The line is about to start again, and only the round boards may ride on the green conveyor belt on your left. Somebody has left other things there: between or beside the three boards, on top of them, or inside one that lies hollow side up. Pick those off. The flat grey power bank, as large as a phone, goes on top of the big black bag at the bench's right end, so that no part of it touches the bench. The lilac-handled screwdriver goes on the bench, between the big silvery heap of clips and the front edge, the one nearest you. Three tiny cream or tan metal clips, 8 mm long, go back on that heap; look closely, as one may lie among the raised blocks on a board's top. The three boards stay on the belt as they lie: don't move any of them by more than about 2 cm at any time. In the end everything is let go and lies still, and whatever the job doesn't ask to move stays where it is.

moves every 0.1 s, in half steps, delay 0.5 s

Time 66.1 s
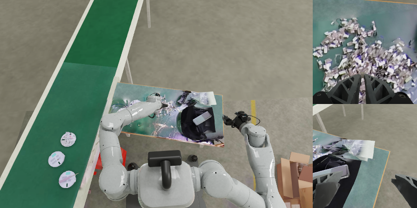C561 R611771382483558580598502519079e615735252 L502814423515589544598492483004e438725346

hold
hold
hold
hold
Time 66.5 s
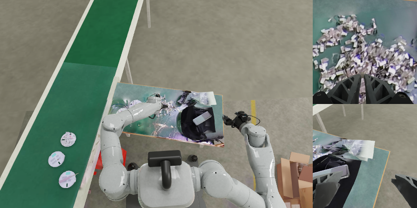C561 R611771382483558580598502519079e615735252 L503817424515588544598491483004e439726346

hold
hold
hold
L502500500500498500519
L502500500500498500519
L500500498500500500513
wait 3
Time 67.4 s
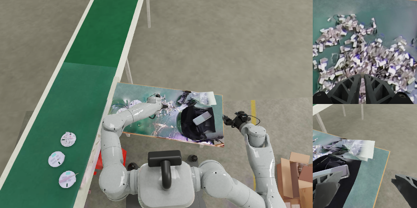C561 R611771382483558580598502519079e615735252 L503817424515588544598491483006e440727346

hold
L496484499
L494468499
L481454492500502500500
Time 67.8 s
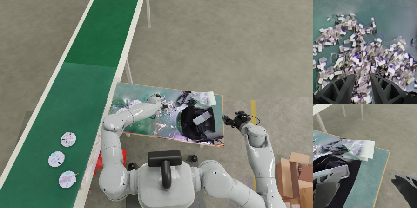C561 R611771382483558580598502519079e615735252 L503817424515588544598491483021e439726346

L471450484498504502500
L456458477496504501500
L453464472
L443474468496504501500
L444480466495506503500e440494472
L444482466496506501500e441500468
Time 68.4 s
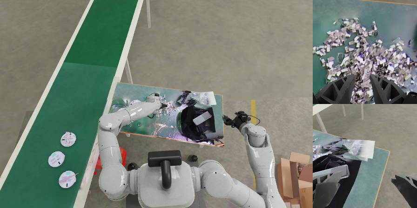C561 R611771382483558580598502519079e615735252 L500811422515589544598492483021e435723345

L446484465494504499500
L444484466496504501500
L445484469496506501500
L444486466496506501500
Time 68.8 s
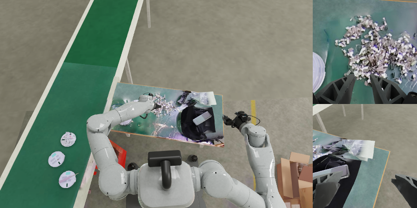C561 R611771382483558580598502519079e615735252 L489804417515590541598493481021e423718341

L441486468495504503500
L441488468495504503500
L441488468498506502500e458498455
L440490466496506501500e458500453
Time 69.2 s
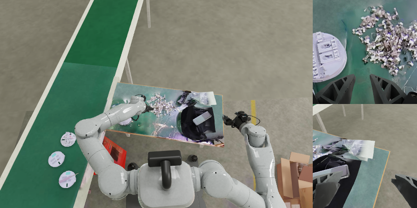C561 R611771382483558580598502519079e615735252 L477801410515592537597492478021e411717335

L444490464496504501500
L444490466496504501500
L441490468496504501500
L439494467495504503500
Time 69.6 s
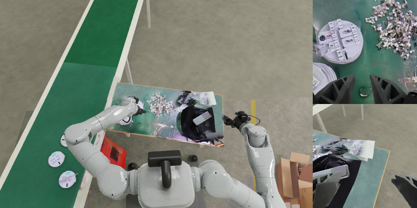C561 R611771382483558580598502519079e615735252 L464799403515593534597494475021e402714327

L442496466495504503500
L442496466496504501500
L440498466496504501500
L438500465495504503500
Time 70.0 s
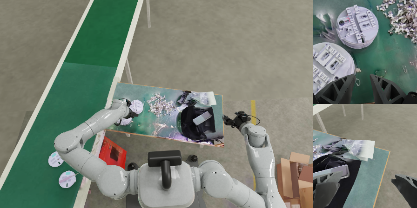C561 R611771382483558580598502519079e615735252 L452797396515594530596494472021e394713317

L440500466495504503500
L442500466496504501500
L440502466496504501500
L440504466495504503500e489490461
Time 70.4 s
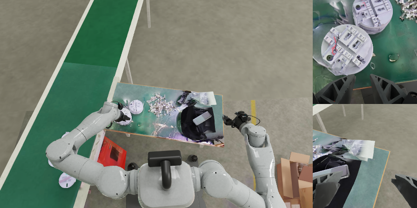C561 R611771382483558580598502519079e615735252 L437796388514595527595495469021e388712306

L440504466495504503500e491486464
L437504467495504503500
L435506467493502503500
L435506467493502503500
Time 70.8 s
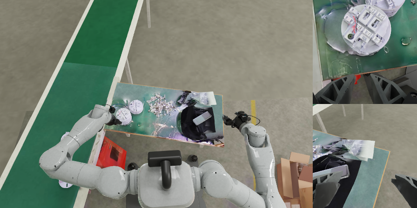C561 R611771382483558580598502519079e615735252 L426796382513596524594495467021e385712298

L435506467
L436506465496502501500
L438506465495504503500
L437506467495502503500
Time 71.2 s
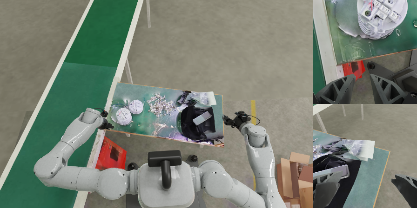C561 R611771382483558580598502519079e615735252 L414797375512597520593496463021e383710290

L439506467496502501500
L439508467496502501500
L439508467496502501500
L439508469497502504500
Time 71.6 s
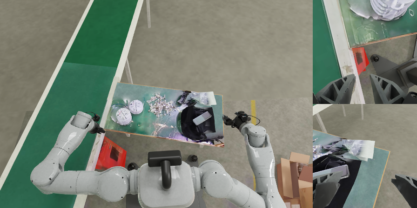C561 R611771382483558580598502519079e615735252 L401798368511598517592497460021e382710283

L437508469497502504500
L438508465496502501500
L437508467495502503500
L437510467495502503500
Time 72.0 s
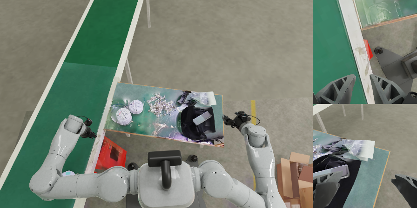C561 R611771382483558580598502519079e615735252 L389800361510599513590497457021e382713277

L440510466496502501500
L436510465495502503500
L436510465495502503500
L438510465495502503500
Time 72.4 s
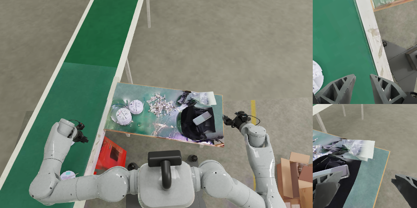C561 R611771382483558580598502519079e615735252 L376802355508599510589498455021e382714273

L436510465495502503500
L438510465495502503500
L438510465495502503500
L438512463495504503500
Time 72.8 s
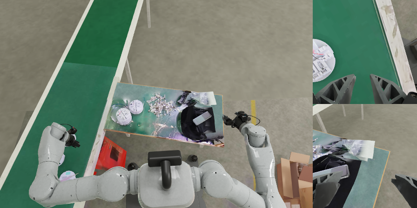C561 R611771382483558580598502519079e615735252 L364804348506600507588498452021e383715272

L436512463495504505500
L438516463495502505500
L445518467495502503500
L462514476
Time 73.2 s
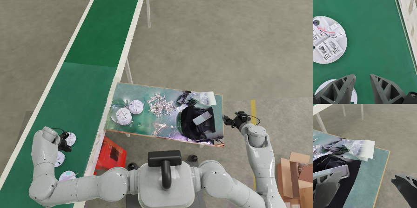C561 R611771382483558580598502519079e615735252 L351805342504600505587499450021e383714272

L469514480495500503500
L474518485
L476518485
L479516484496502501500
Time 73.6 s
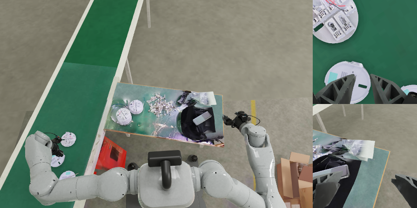C561 R611771382483558580598502519079e615735252 L339808335502600503585500447021e382714275

L486510489
L491510492
L495512497
L495514495
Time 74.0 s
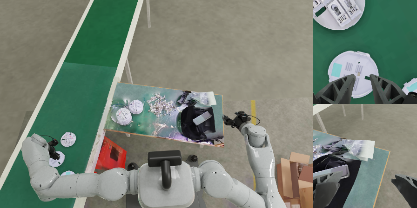C561 R611771382483558580598502519079e615735252 L333811332501600502585500447021e382713279

L495514495e501506504
L493514495
L496510497
L498504498
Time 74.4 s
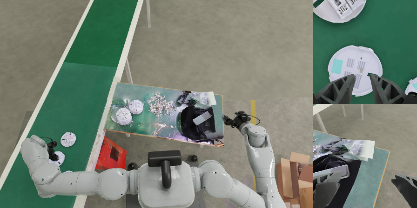C561 R611771382483558580598502519079e615735252 L331814331501600501584499446021e382713282

hold
hold
hold
L498506502
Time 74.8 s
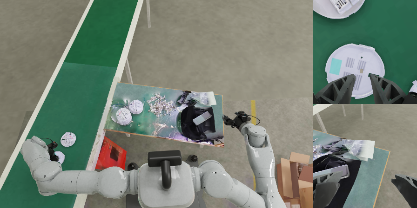C561 R611771382483558580598502519079e615735252 L330816330501600500584499446021e383713284

L498512500
L496512497
L497512495
L496514497
L497512495
L497512495
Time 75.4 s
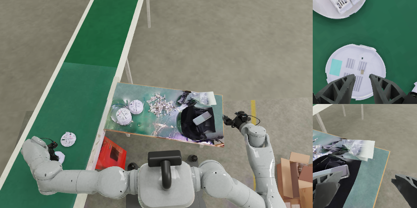C561 R611771382483558580598502519079e615735252 L330818330501600501584500446021e383714286

L498514498
L498510498
L499504496
L498502498
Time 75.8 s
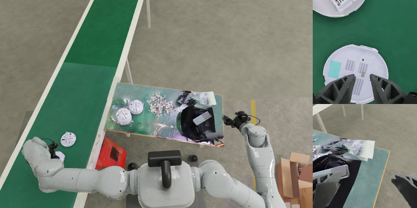C561 R611771382483558580598502519079e615735252 L330820330501600500584499446021e383714288

L498504498
L500504498
hold
L500502498
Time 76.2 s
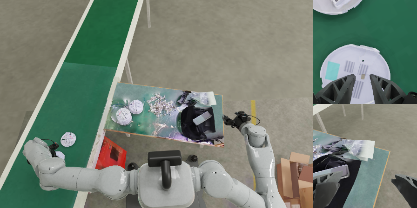C561 R611771382483558580598502519079e615735252 L329822330501600500584499446021e383715289

L500504498
L500504498
hold
hold
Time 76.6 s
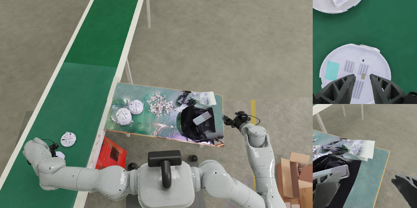C561 R611771382483558580598502519079e615735252 L329822330501600500584500446021e383716290

hold
L500498500
L502496498
hold
hold
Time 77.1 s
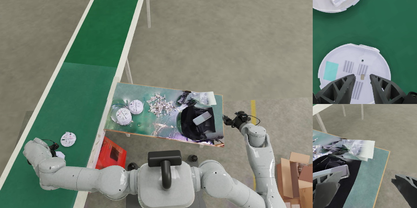C561 R611771382483558580598502519079e615735252 L329823330501600500584499446021e383716290

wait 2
L498500500500500500492
L500502500500500500492
L500502500500500500482
L500502502500500500486
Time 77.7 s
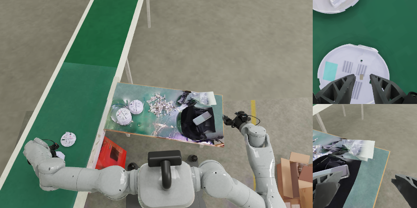C561 R611771382483558580598502519079e615735252 L330822330501600500584499446021e383715289

hold
hold
hold
L500488498
L500476498
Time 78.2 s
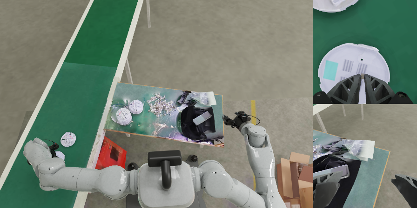C561 R611771382483558580598502519079e615735252 L330823330501600500584499446003e383715289

L504460503
L506448509
L515446517
L522448523
L518468520
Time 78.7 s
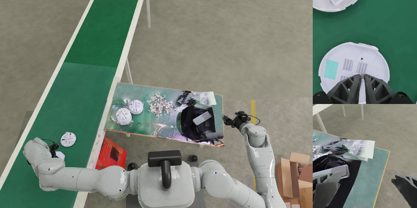C561 R611771382483558580598502519079e615735252 L329821329500600499584499446003e383715288

L507488514
hold
hold
hold
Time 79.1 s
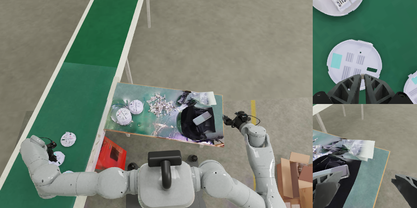C561 R611771382483558580598502519079e615735252 L330812329500600498584499446003e382713281

L515496509500498498497
L529494520
L544492533505498497497
L553490539505496497497
L557488542505498497497
L560488547505498497497
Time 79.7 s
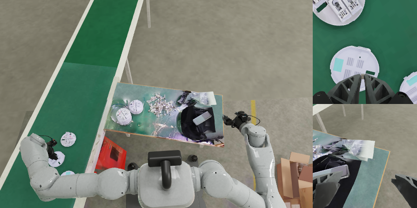C561 R611771382483558580598502519079e615735252 L332809331501600500584499446003e382713278

L558488544505498497497
L560488545505498497497
L560488545505496497497
L560490545505498497497
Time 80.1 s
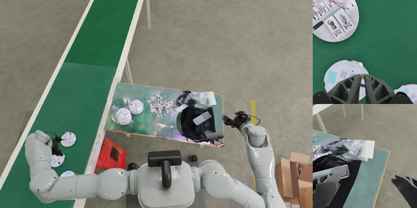C561 R611771382483558580598502519079e615735252 L341808337503600501586498449003e382713276

L560488547505498497497
L560488547505498497497
L560488547505498497497
L561488543505498497497
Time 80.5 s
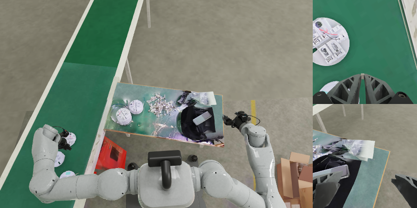C561 R611771382483558580598502519079e615735252 L353805345505600504587498451003e382713276

L561488543504498499497
L561488543504498499497
L561488543505498497497
L559490542505498497497
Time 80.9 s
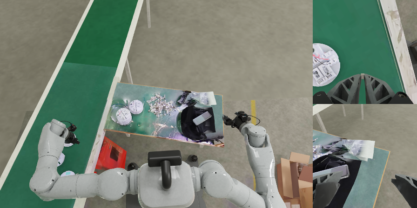C561 R611771382483558580598502519079e615735252 L365804354507600507589497454003e382712278

L559490542502498498497
L562492539502498498497
L562492539505498497497
L562494537503498496497
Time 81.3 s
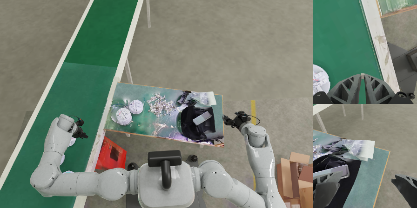C561 R611771382483558580598502519079e615735252 L377801363508599510590497456003e382711282

L562492537502498498497e506506530
L562492537504498499497e506500532
L564494537505496497497
L562494535
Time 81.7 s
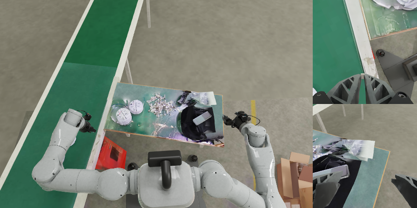C561 R611771382483558580598502519079e615735252 L389799372510599514591496459003e383710288

L562494535502498498497
L560494534504498499497
L562496535504498499497
L567496534505498497497
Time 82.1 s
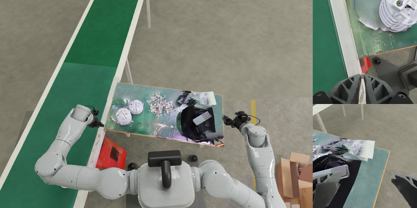C561 R611771382483558580598502519079e615735252 L402798380512598517592495462003e384710294

L567496532505498497497
L565498531505496497497
L567498532505498497497
L566500529504498499497e524482544
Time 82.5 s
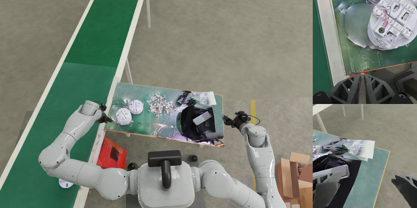C561 R611771382483558580598502519079e615735252 L414796387512597520593495465004e386708302

L568500528504496499497e526480544
L562500527504496501497
L566504525504498499497
L566506525505498497497
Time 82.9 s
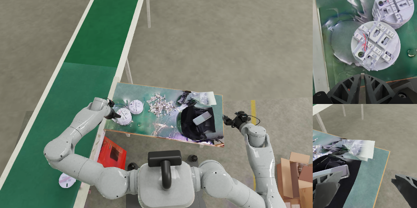C561 R611771382483558580598502519079e615735252 L428795394514596523594494467004e390708310

L564508527505496497497
L566508527504496499497
L568510528504496499497
L566510527505496497497
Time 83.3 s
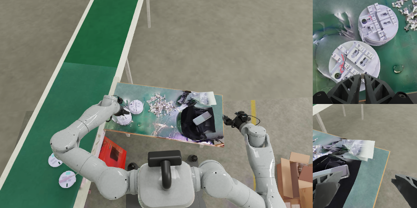C561 R611771382483558580598502519079e615735252 L441795400515595527595494470004e395706318

L564512527504496499497
L564512527504496499497
L566514525505496497497
L564516525505496497497
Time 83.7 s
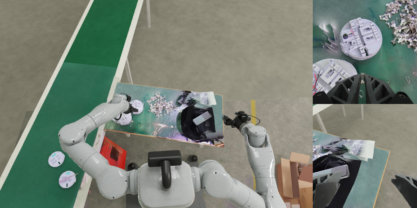C561 R611771382483558580598502519079e615735252 L455797406515594531596493473004e401707326

L566516525502496498497
L566516527504496499497
L564516529504496499497
L562518525502496498497
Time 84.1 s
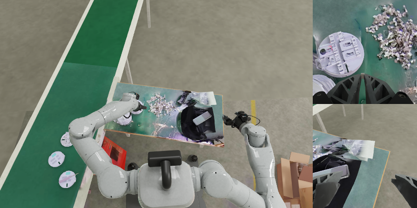C561 R611771382483558580598502519079e615735252 L468799412516592535597493476004e410709334

L564518527505494497497e551538520
L564520527505494497497e552542516
L565524523505496497497
L556522524504496499497
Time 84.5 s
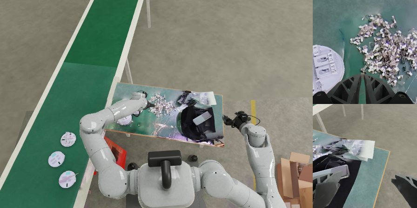C561 R611771382483558580598502519079e615735252 L482802417516591538597492478004e420712340

L536518515
L524520511
L522522511502498498497
L523522509
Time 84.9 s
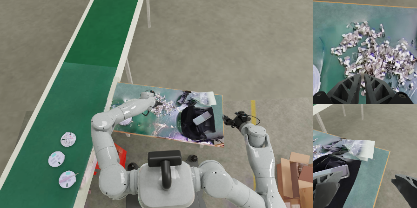C561 R611771382483558580598502519079e615735252 L495805423516590542598491481004e430718345

L515520505
L507512504
L506512501
L504516501502498500497
